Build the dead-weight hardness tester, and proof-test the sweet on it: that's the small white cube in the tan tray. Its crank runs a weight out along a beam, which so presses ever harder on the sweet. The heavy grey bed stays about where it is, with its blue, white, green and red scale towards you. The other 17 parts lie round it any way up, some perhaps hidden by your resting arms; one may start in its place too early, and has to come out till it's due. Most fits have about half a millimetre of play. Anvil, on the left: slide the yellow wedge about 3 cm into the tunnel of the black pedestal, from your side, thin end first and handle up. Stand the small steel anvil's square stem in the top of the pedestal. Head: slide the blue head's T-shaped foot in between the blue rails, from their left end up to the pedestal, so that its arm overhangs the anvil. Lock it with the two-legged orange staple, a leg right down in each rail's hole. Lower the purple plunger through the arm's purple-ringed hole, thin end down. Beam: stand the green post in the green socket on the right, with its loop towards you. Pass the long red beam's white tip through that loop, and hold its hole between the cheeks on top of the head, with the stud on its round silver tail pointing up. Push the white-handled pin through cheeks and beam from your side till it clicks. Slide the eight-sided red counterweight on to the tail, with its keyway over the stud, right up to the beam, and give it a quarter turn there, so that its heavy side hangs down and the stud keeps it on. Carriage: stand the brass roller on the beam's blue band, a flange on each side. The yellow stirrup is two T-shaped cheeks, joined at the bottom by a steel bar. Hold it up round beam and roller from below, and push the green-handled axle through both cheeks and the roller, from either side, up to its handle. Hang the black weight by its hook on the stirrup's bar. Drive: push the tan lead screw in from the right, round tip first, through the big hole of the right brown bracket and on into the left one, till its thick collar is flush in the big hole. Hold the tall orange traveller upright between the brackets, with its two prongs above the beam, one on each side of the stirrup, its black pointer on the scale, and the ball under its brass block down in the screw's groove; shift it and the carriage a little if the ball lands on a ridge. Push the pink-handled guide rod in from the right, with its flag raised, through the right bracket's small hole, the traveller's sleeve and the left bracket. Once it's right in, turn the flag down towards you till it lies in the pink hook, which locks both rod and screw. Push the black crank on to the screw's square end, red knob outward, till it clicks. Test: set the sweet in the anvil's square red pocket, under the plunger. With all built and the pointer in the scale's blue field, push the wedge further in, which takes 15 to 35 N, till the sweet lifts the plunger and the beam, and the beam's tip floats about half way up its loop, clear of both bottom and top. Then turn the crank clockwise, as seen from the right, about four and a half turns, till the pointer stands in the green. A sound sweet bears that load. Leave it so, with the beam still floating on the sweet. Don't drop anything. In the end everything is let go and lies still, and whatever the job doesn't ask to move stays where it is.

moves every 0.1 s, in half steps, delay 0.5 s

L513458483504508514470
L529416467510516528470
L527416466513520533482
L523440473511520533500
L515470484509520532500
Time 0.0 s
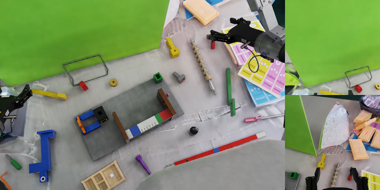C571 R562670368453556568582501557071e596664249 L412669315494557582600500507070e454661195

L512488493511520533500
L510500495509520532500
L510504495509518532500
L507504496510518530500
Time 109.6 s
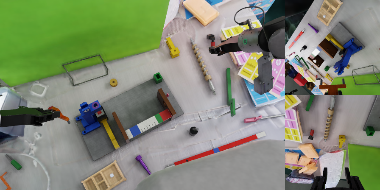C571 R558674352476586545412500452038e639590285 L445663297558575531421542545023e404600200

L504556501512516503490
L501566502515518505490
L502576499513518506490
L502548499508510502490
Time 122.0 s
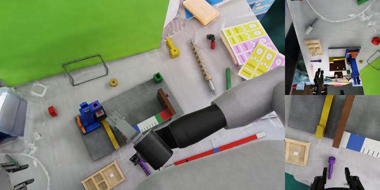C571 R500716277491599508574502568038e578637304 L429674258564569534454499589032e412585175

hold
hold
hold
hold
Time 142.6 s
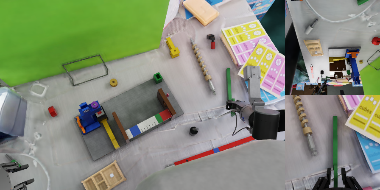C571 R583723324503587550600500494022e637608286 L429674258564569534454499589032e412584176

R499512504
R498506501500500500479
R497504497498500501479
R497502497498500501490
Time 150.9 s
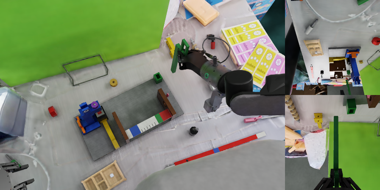C571 R529679349460557572411495455008e629610295 L429674258564569534454499589032e412584176

R481504492
R490508497
R496512499
R496514499
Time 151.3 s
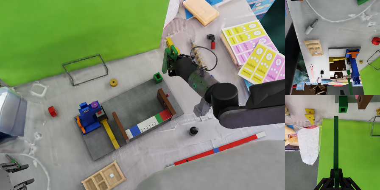C571 R522680347459550576411499454008e623615299 L429674258564569534454499589032e412584176

R496512499
R494512498502500501494
R496510499
R499506498
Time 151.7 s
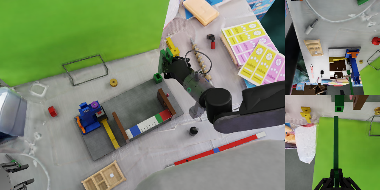C571 R520681346459549577412500453008e620617300 L429674258564569534454499589032e412584176

hold
hold
hold
R495502494
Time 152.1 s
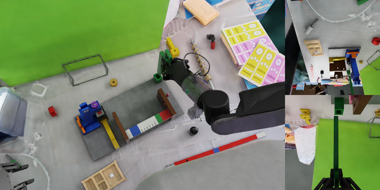C571 R519684346459549577412500453008e619618300 L429674258564569534454499589032e412584176

R492504491502498501494
R491504489
R497504495
hold
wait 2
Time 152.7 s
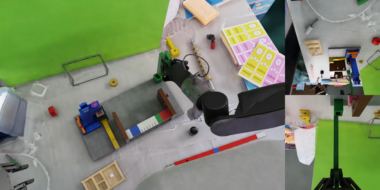C571 R518684345458548577412500452008e619619300 L429674258564569534454499589032e412584176

R500504500
R501508498498500499494
R501510498
R499510498
R501510498
R500508500
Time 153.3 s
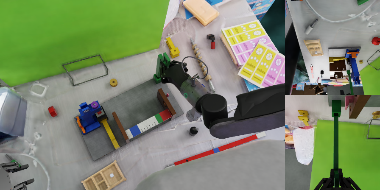C571 R518685344458548577412500452008e618619301 L429674258564569534454499589032e412584176

R500504500
hold
hold
hold
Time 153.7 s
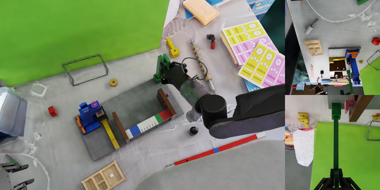C571 R518687344458549577412500452008e618620301 L429674258564569534454499589032e412584176

R500506500
R500512500
R500510500
R500508500
R500512500
R500512500
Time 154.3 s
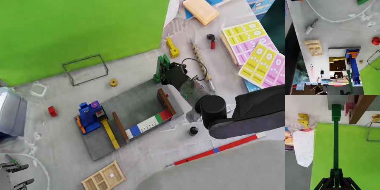C571 R518687344458549577412500452008e618620301 L429674258564569534454499589032e412584176

R500512500
R500512500
R500512500
R500512500
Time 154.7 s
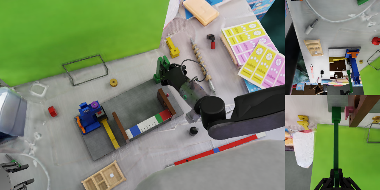C571 R518690344458549577412500452008e617621301 L429674258564569534454499589032e412584176

R500512500
R500510500
R500508500
R500508500
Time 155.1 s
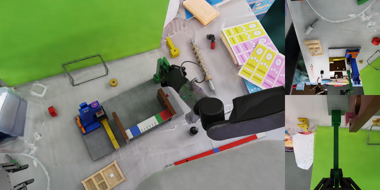C571 R518692344458549577412500452008e616622300 L429674258564569534454499589032e412584176

R500506500
hold
hold
hold
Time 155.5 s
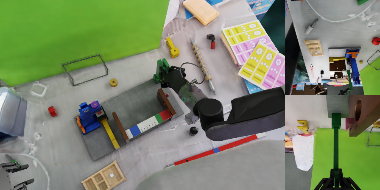C571 R518694344458549577412500452008e616623300 L429674258564569534454499589032e412584176

R500500500500500500514
R500500500500500500511
R500500500500500500508
hold
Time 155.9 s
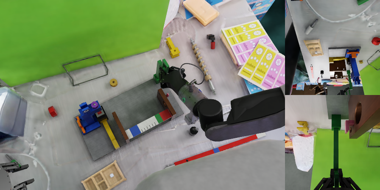C571 R518694344458549577412500452008e616623300 L429674258564569534454499589032e412584176

hold
hold
hold
hold
hold
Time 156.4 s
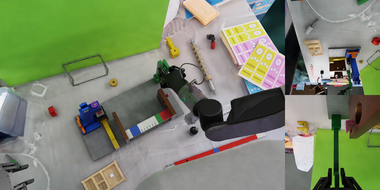C571 R518694344458549577412500452018e617623300 L429674258564569534454499589032e412584176

hold
R511486476
R524472455
R531470445496502499500
R532472447494502498500
R534488456484506499507
R538506463474514496507
R535508473470518495505
R532508476468516497500
R533508481469518499500
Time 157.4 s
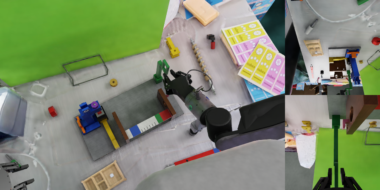C571 R523688334459550576412500453018e621621298 L429674258564569534454499589032e412584176

R535508481470518497500
R533510481470518497500
R532508482469518499500
R535510481469520499500
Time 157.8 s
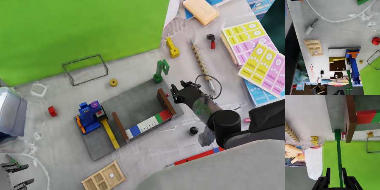C571 R531692326469568566407493464025e624618296 L429674258564569534454499589032e412584176

R534510483471520500500
R534512483470520502500
R536512484470522502500
R538512484472524502500
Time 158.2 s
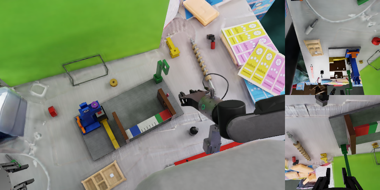C571 R538696320479584550403488480025e628614295 L429674258564569534454499589032e412584176

R538514484472524502500
R539516482472526502500
R539516482472526502500
R539518480474526505500
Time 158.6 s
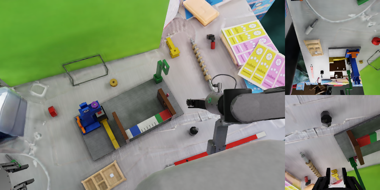C571 R545700314485594531401485498025e631611292 L429674258564569534454499589032e412584176

R539518480474526505500
R542518477474528505500
R540516478477530506500
R542518477477530506500
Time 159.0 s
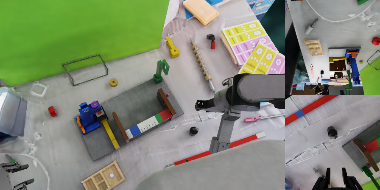C571 R552703309486598512403484519025e635608289 L429674258564569534454499589032e412584176

R543520475477530506500
R543520475477532506500
R543520473477532506500
R543520475479532506500
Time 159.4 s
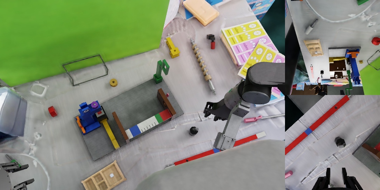C571 R559706304482598497410485541025e639605284 L429674258564569534454499589032e412584176

R543520475481534507500
R543520473484536506500
R544520471486536506500
R540518472486532506500
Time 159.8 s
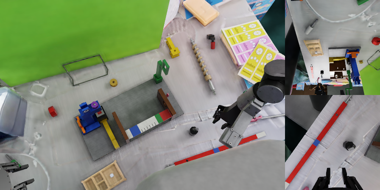C571 R566710298474595485423489562025e642601279 L429674258564569534454499589032e412584176

R537516475488528505500
R528512481493522504500
R520508487496512501500
R515506492496510501500
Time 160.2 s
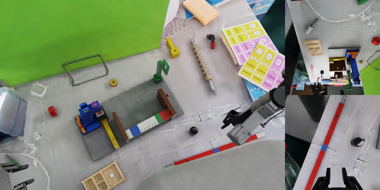C571 R573714293464591482442493581025e645597274 L429674258564569534454499589032e412584176

R511504493495512503500
R515506490496512501500
R513506491498510501500
R513504491497510503500
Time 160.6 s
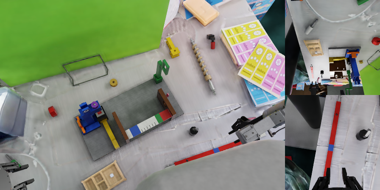C571 R578716290459589483455496589025e646595271 L429674258564569534454499589032e412584176

R513504491495510503500
R512504493496510501500
R507502496
R505500497
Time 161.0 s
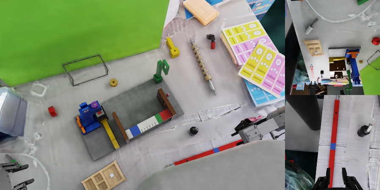C571 R580717288456588484462498592025e646594270 L429674258564569534454499589032e412584176

hold
hold
hold
hold
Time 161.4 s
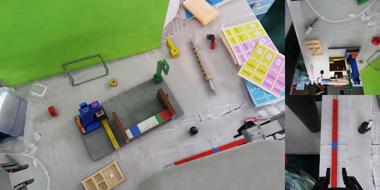C571 R582718287454587484467500594025e647593270 L429674258564569534454499589032e412584176

hold
R487520496
R475536493
R473536486
R478530489
R484526491
R485520494
R491516495
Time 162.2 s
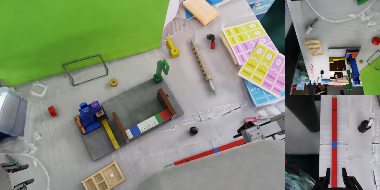C571 R580722287453587485468499595025e646595271 L429674258564569534454499589032e412584176

R493512496
R493512496
R492512498
R492514498
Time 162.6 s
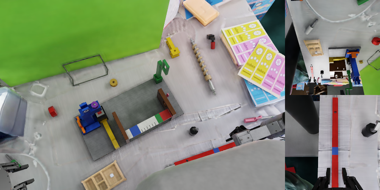C571 R577727285453587485468500595025e644600275 L429674258564569534454499589032e412584176

R493514496
R495508496500500500476
R496502499500500500476
R498500499500500500486
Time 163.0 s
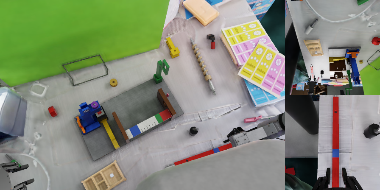C571 R575729285453587485468500595025e643602276 L429674258564569534454499589032e412584176

R498500499500500500486
R498500499500500500486
hold
hold
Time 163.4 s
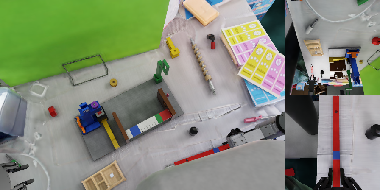C571 R575731284453587485468500595016e643603277 L429674258564569534454499589032e412584176

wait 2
R498476499
R498454499
R482444511508494502490
R467448519515490506490
R448454522522484511490
R441460524526480512490
R454472515516486509490
R455474518518488510490
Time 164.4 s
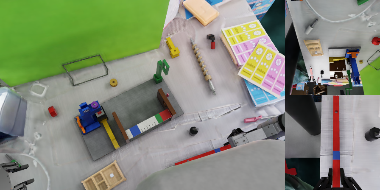C571 R574724284454588485467499594016e644600275 L429674258564569534454499589032e412584176

R443470523526484512490
R450472514517488511490
R450472514517490511490
R441468522525486514490
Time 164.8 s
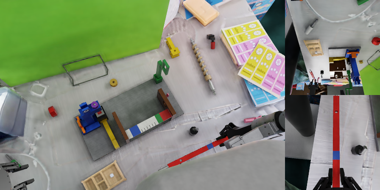C571 R564717287450586492457483589016e645598273 L429674258564569534454499589032e412584176

R452472515519490514490
R452474515519492514490
R442470518525490516490
R452476509517492513490
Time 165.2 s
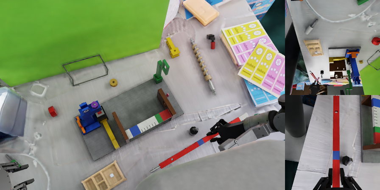C571 R555712291444583500451467581016e645599274 L429674258564569534454499589032e412584176

R455476510517494513490
R445470515524494518490
R454476507519494514490
R455478505517496513490
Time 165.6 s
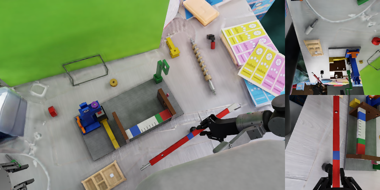C571 R544706295436576509450449570016e644600276 L429674258564569534454499589032e412584176

R444470515523496519490
R454476507516496515490
R458480508517498513490
R445472517526500518490
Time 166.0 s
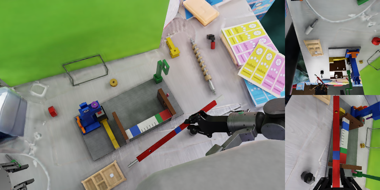C571 R535701298428567517453435560016e642603278 L429674258564569534454499589032e412584176

R454480507516500515490
R454480507516500515490
R447472518524502518490
R456480508517502513490
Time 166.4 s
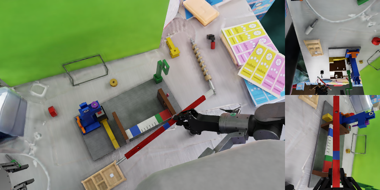C571 R525696301421555526461422549016e640608281 L429674258564569534454499589032e412584176

R453478509519504514490
R443470516526506518490
R453478509517502513490
R453478509517504513490
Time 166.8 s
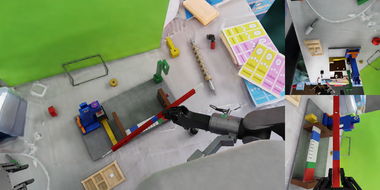C571 R515690305415540534472411536016e636615284 L429674258564569534454499589032e412584176

R444468521526508518490
R452476509517504513490
R453480511515504513490
R444472521522508517490
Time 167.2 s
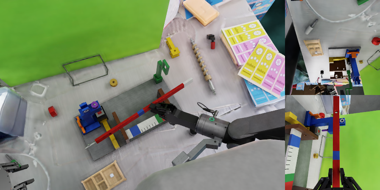C571 R506686307413527542482405524016e629623287 L429674258564569534454499589032e412584176

R452476513517506513490
R453490517508502507490
R450494527505502504490
R451490531505502504490
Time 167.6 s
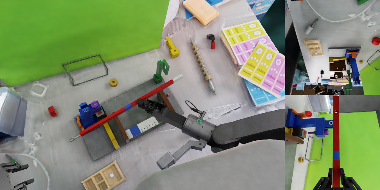C571 R497681311414511549493401510016e622632289 L429674258564569534454499589032e412584176

R462490524
R475504520
R485510516501498504490
R491512516
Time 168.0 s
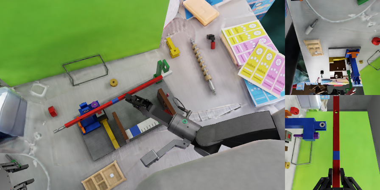C571 R487679315415502553499400502016e614638291 L429674258564569534454499589032e412584176

R497514512
R500512506
R503512503499500502490
R503510503
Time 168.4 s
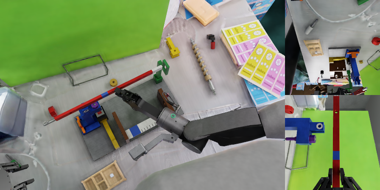C571 R481680318415500552501400501016e608641292 L429674258564569534454499589032e412584176

R503510503499500502490
R501508504
R499504502
hold
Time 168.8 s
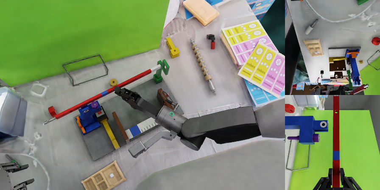C571 R481682320415499552502400501016e607642292 L429674258564569534454499589032e412584176

hold
hold
hold
hold
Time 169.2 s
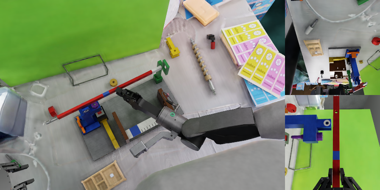C571 R482685320415499552502400502016e607643291 L429674258564569534454499589032e412584176

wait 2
R504500501499502502490
R510500503
R513504504
R514504508
R511502505
R513502506
R512502508
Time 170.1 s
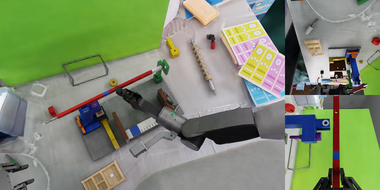C571 R482684320415498553504400502016e607643291 L429674258564569534454499589032e412584176

R514502508
R514500508
R514500508
R512500508
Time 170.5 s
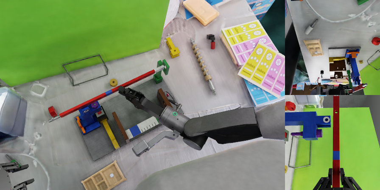C571 R484684321415498553503400502016e608642291 L429674258564569534454499589032e412584176

R512500510
R514500510
R514500510
R508500509
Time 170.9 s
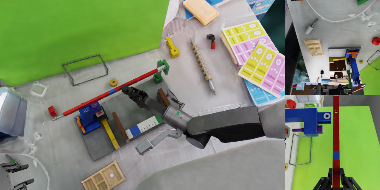C571 R487685322415498553503400502016e610641291 L429674258564569534454499589032e412584176

R505498506
R503498505
R503498503
hold
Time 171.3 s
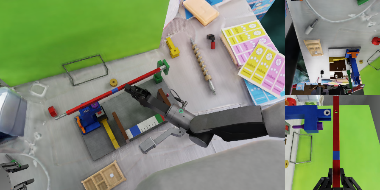C571 R489685323415498553503400502016e611640291 L429674258564569534454499589032e412584176

hold
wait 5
R500498500499500496490
R500496500503500490490
R498498499502500494490
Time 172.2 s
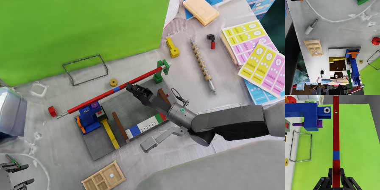C571 R489685324415498553503400502016e612639291 L429674258564569534454499589032e412584176

R498504499
R499510498
R499512498
R499514496
R499514496
R501514496
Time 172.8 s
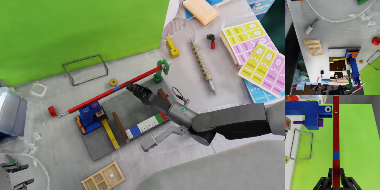C571 R489684324416501554499400501016e612639291 L429674258564569534454499589032e412584176

R501512496
R501512498
R501512498
R503512497
